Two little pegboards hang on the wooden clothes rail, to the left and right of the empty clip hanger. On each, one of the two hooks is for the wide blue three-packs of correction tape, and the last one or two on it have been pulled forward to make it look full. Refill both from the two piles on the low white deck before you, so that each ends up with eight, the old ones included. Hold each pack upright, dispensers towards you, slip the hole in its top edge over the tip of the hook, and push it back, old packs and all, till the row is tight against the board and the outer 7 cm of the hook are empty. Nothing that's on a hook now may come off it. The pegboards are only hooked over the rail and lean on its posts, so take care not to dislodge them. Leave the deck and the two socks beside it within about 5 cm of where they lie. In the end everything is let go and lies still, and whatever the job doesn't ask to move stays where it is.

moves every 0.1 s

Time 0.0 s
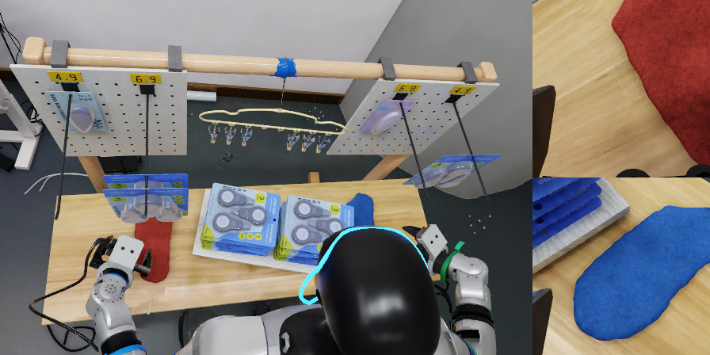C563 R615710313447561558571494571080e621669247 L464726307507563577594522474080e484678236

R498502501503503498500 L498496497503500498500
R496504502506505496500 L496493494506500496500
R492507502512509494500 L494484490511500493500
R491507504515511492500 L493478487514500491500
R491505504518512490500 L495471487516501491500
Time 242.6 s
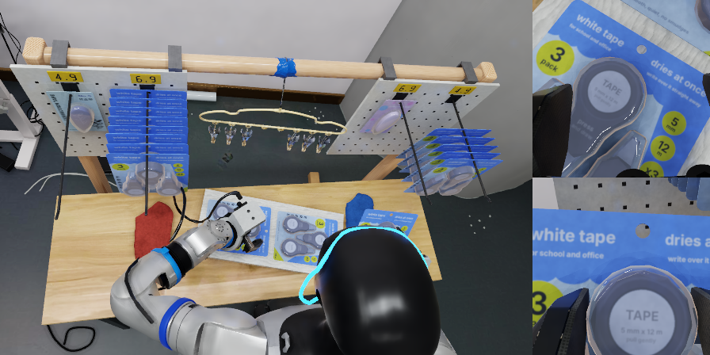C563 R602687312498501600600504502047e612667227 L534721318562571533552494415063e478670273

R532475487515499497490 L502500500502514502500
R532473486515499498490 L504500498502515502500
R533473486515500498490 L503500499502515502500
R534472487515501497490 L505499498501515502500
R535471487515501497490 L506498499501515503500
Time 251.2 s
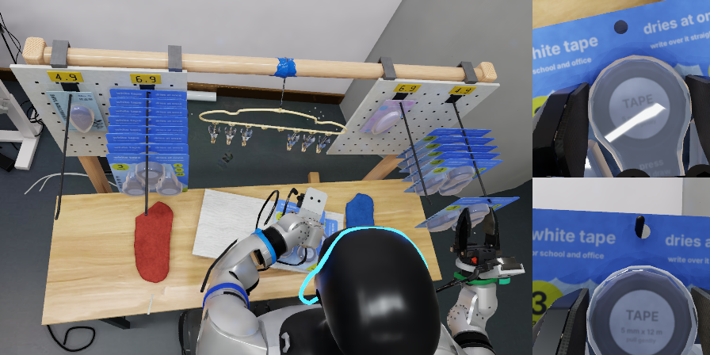C563 R631655314491450586600497509047e620665236 L564728328518585550595499468047e519679286

L503499498
L503499498
L502500498
L502500499
hold
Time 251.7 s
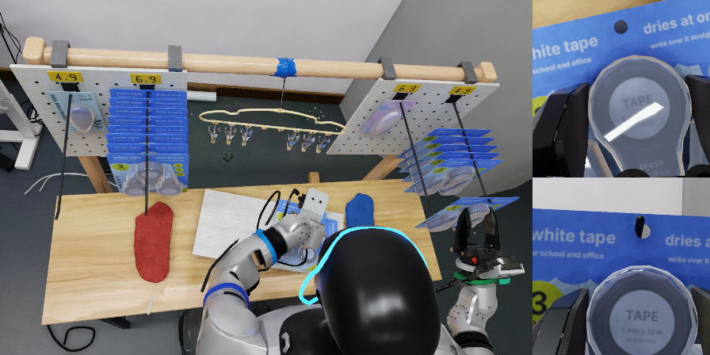C563 R631655314491450586600497509047e620665236 L565728328518585550594499466047e519679286

hold
hold
hold
R499501504 L500500500500499500518
R498503508 L500500500500499500518
R498503516 L499498500500500500514
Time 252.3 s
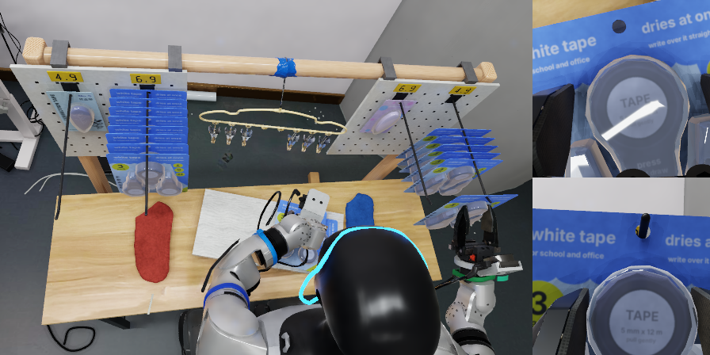C563 R630655315491449585600497509047e620666239 L565728328519585550594499466062e519679286

R499503522500500500490 L500496500500501500500
R499502529 L500488500500507500500
R498502532501500500490 L500481501500511500500
R498503534 L492476503501507498500
R498503534 L486476503502501497500
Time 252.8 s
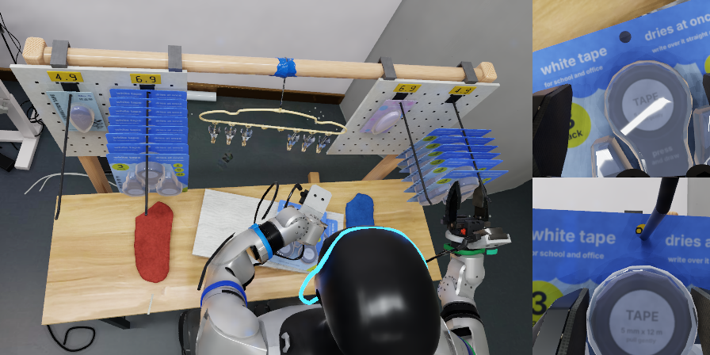C563 R629654327490446584600497510047e621670249 L564723328522584549590501457064e517678288

R499504525 L474478505503495496500
R499503516 L468481504503493496500
R500503509 L473483503503494496500
R499500505500500499519 L471488501504494496500
R499500503500500500519 L467492499504493496500
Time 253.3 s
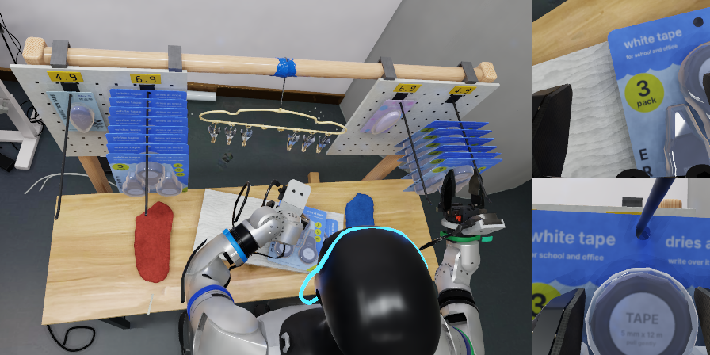C563 R629655334491447585600497509056e620672254 L549717329519581555594501466064e504680284

R498500501501499500513 L469494499504493496500
R499501496 L469493499504493496500
R500502491 L465495497504492497500
R500501489 L467496497504492498500
R492509488496501500500 L474498496504493497500
